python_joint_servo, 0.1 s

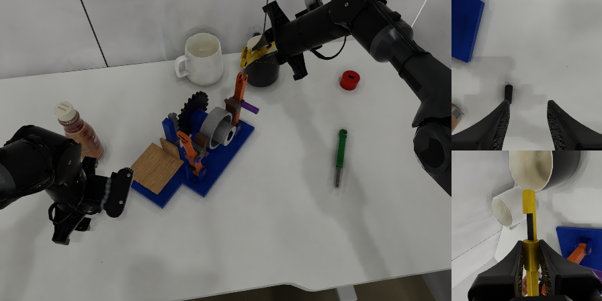R joints 10 128 -115 35 52 49, 544 -99 170, 41 54 -73, -64 -40 -66, 16. L joints -19 94 -53 9 53 79, 269 240 81, 2 10 -99, -97 23 0, 42. Camera 24 15 687, 50 -4 -86, -8 -100 0
right.servo_j([0.171, 2.237, -2.010, 0.603, 0.902, 0.850])
right.gripper.move(0.016)
left.servo_j([-0.338, 1.636, -0.919, 0.154, 0.919, 1.373])
left.gripper.move(0.042)

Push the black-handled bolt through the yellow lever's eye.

right.servo_j([0.163, 2.243, -2.031, 0.616, 0.928, 0.857])
right.gripper.move(0.000)
left.servo_j([-0.315, 1.690, -0.973, 0.169, 0.912, 1.464])
